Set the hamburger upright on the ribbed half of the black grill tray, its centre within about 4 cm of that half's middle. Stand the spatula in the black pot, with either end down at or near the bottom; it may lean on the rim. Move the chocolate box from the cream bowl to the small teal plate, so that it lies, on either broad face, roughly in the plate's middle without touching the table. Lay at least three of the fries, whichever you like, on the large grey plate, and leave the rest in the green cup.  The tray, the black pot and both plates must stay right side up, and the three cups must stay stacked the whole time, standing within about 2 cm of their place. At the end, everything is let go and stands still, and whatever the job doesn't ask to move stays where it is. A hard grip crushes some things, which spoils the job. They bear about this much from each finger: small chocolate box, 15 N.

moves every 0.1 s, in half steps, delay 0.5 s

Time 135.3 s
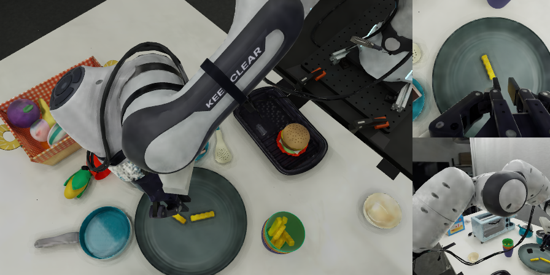C564 R492670293539590482490485402018e562563359

R559480487491446518500
R559480487491446518500
R557480486491446518500
R557480488493446519500
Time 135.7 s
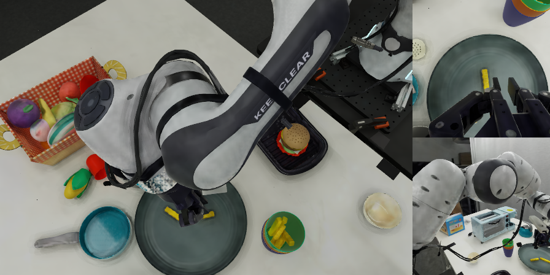C564 R501667291536593491517483403018e568555358

R555480488493446517500
R556480486493446517500
R554480484493446519500
R552478483493444519500
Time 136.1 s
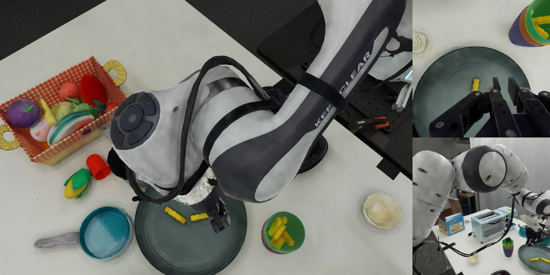C564 R510665289531595497543483411018e575548358

R552478483491444518500
R552476483491444518500
R550476482491446518500
R550476482493446519500
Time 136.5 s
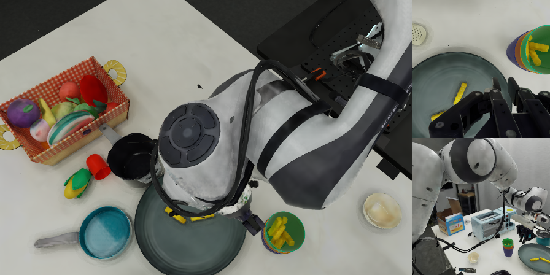C564 R519662287523597502565486426018e581542359

R551476481493446519500
R549484480493448517500
R547492480491450516500
R529508485492462512500
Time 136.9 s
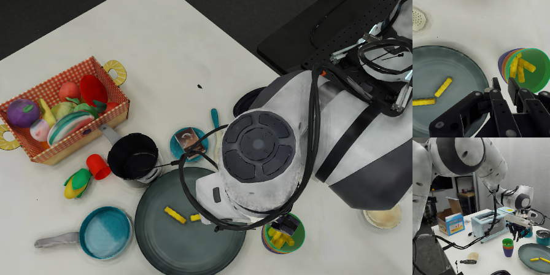C564 R528660285515599505584490446018e588536361

R511520489494476509500
R499524489495486505500
R491524487495490503500
R488520482495492503500
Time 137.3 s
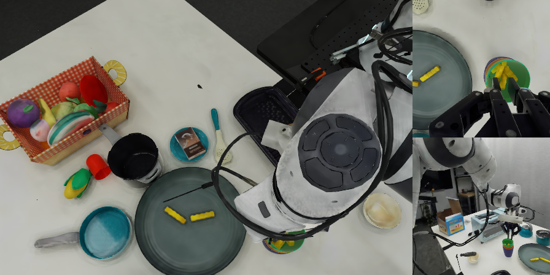C564 R537658283506600506595497468018e594532363

R485518479497492503500
R483518477497494503500
R483522477495494503500
R484524475495496503500
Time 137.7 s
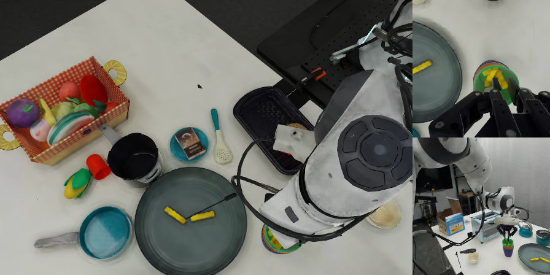C564 R541661284503600505597498476018e596531364

R483520477495496503500
R483514477496496501500
R482510476498496501500
R482506474498496501500
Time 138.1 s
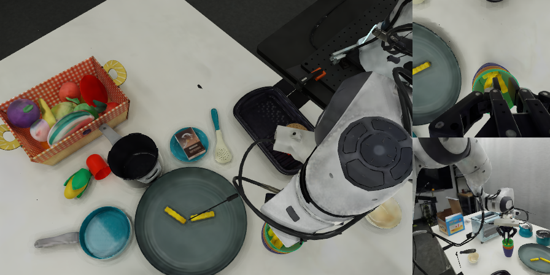C564 R541663284502600506597499478018e596531363

R482506474495496503500
R482506474495496503500
R483506477
R486504482
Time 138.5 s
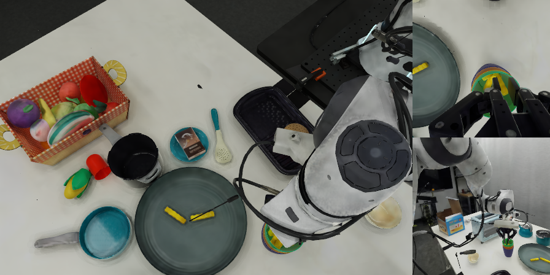C564 R541664285502600505597499478018e595532363

R489502487
R492500492
R497500497
hold
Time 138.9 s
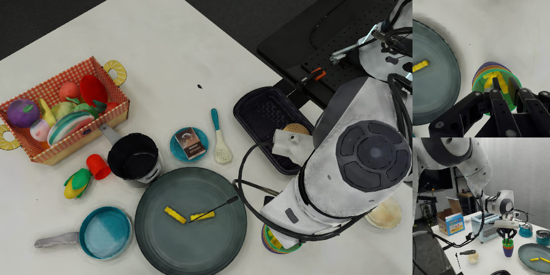C564 R540665283501600504598500479018e595532362

hold
R501498502
R503498503
R503498503
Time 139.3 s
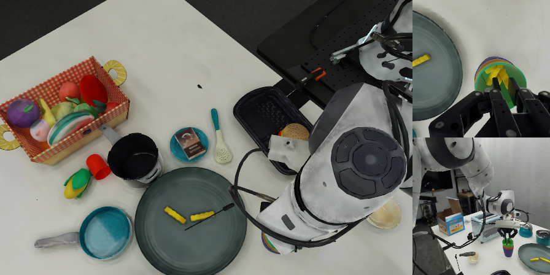C564 R539665281501600503598500480018e594533361

R503498503
R501498502
R501498502
R501498502
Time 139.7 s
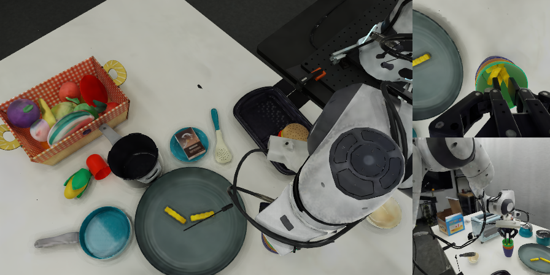C564 R539665281501600503598500480018e593533361

R501502502502506501481
R502504501501512502481
R502512501500528506484
R502520499499540510494
R503528497501544513500
R505532497501544513500
R505534497501536511500
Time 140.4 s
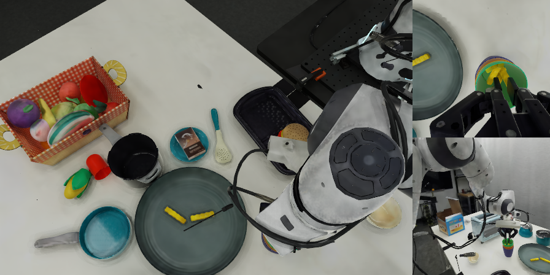C564 R539665281501600503598500479006e593533361

R502532499501530511500
R500524500500520508500
R500522500500516506500
R499522502501514504500
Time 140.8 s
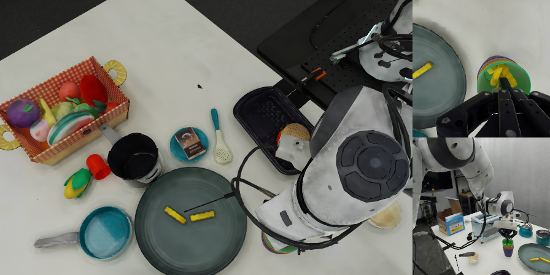C564 R539668281497600504592504461000e594534360

R499522502501512504500
R500524500502512507500
R500526500502512507500
R501522498501510504500
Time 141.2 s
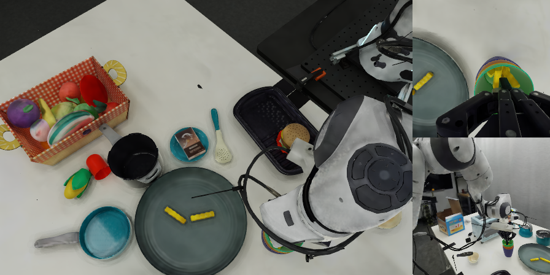C564 R539671281495600504587507451000e594535358

R501516498501508504500
R498510499501506504500
R498506499499506504500
R499504498
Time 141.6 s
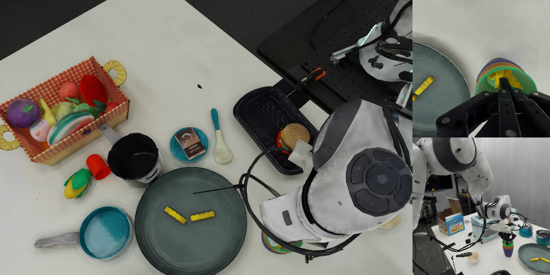C564 R539673281493600506585509448000e593536357

R499504498
R502504499
R502504501
R502504501
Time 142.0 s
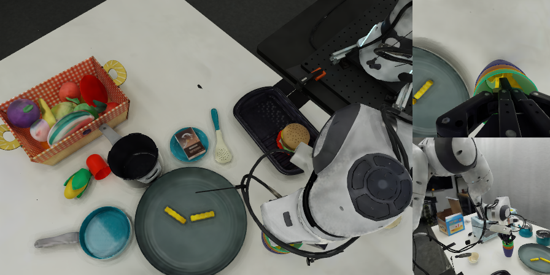C564 R539675281493600506584509446000e593537355

hold
hold
hold
hold
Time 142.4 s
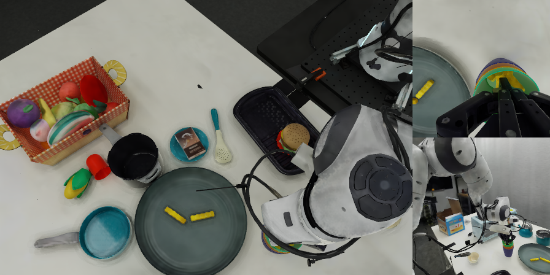C564 R539675281492600506583510445000e594537355

hold
R501498504502498501500
R500498508503496503500
R497498510503496503500
R495496511
R494496509501488502500
R494494509502480501500
R494494509500466500500
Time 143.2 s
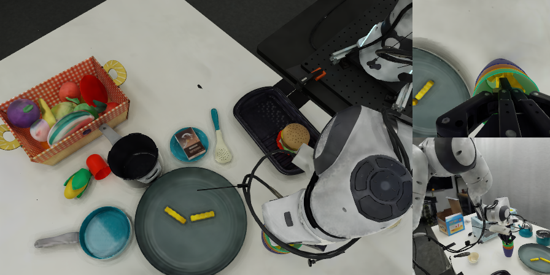C564 R539676281491599506583510445000e594537355

R494494509500456500500
R492494508500450500500
R494492509500446500500
R496490507501444498500
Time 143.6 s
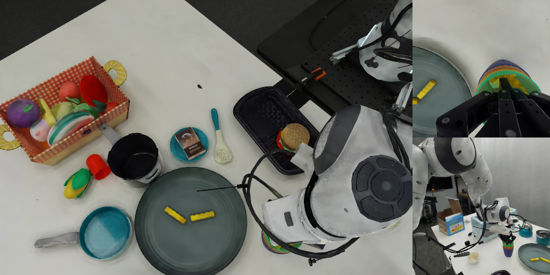C564 R538676282490599507585512448000e594537355

R498488508499442496500
R498486508499442496500
R496484507499442496500
R496484507499442496500
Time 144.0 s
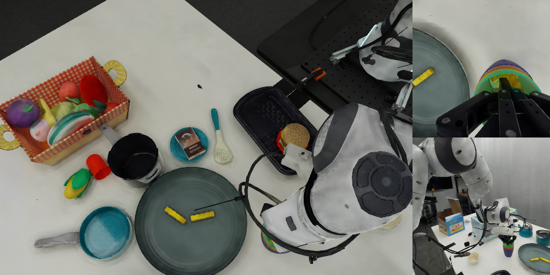C564 R537677282488599505594513467000e593537355

R498484508499442496500
R498484508499442496500
R498484506499442496500
R500478506499462496500
